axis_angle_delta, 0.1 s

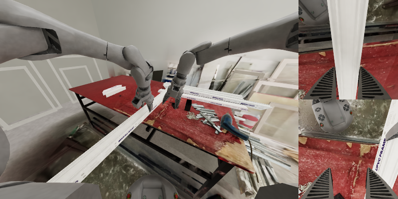R 431 -123 239, 21 12 -97, 38 91 19, 90. L 417 52 222, 44 -3 -90, 51 83 23, 61. Base. Camera -103 26 595, 87 1 -49, 1 -100 0

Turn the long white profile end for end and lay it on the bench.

right position: 2.2 0.2 0.4; rotation: -0.01 0.22 -0.97 2.3; gripper: 9.2
left position: 0.0 0.0 0.0; gripper: 2.3
base: 0.0 0.0 0.0
